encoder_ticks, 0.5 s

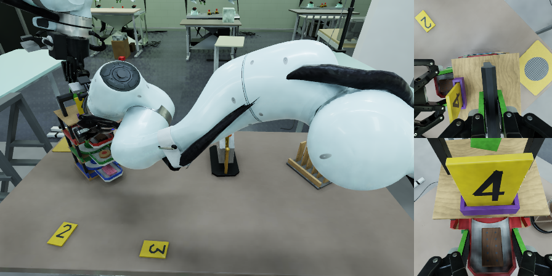R joints 44 43 17 -74 -40 156 39, 496 337 168, 49 52 -70, 73 -68 1, 64. L joints -33 8 28 -91 7 87 -138, 550 396 271, -17 18 -97, 69 73 1, 19. Camera -94 1 563, 83 1 -57, 1 -100 1
2545,2532,2245,1203,1591,3828,2490,64,1677,2135,2366,1009,2129,3041,473,19

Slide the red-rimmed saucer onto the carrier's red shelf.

2544,2497,2238,1157,1588,3844,2503,78,1677,2137,2365,1002,2123,3039,472,0
